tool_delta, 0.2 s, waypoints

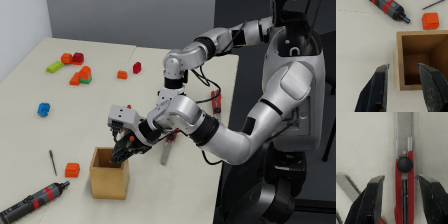R 12 747 990, -1 98 -20, -97 4 24, 31. L -121 676 769, -72 69 6, 9 0 100, 27. Camera 819, 0 59 81, 100 0 0

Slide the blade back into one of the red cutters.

R504504499498496498499 L503502505501500500500
